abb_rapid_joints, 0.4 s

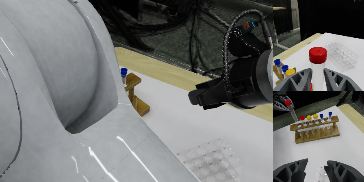R joints -112 -30 109 -114 27 34 68, 333 -240 278, 23 68 -69, 89 -44 -14, 30. L joints 111 -54 -77 -109 -17 -1 -39, 328 47 187, 47 -85 -26, -88 -48 0, 15. Camera -148 -386 752, 63 36 -69, 49 -87 0
T_ROB_R: MoveAbsJ [-111.5,-30.0,109.5,-113.7,26.6,33.9,68.3], vmax, fine, tool0;
T_ROB_R: g_MoveTo 30.0;
T_ROB_L: MoveAbsJ [111.2,-54.1,-76.8,-108.6,-16.7,-1.4,-38.5], vmax, fine, tool0;
T_ROB_L: g_MoveTo 14.6;

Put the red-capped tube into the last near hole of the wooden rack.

T_ROB_R: g_MoveTo 29.9;
T_ROB_L: MoveAbsJ [108.7,-57.0,-73.6,-99.3,-13.9,-8.6,-39.0], vmax, fine, tool0;
T_ROB_L: g_MoveTo 0.0;
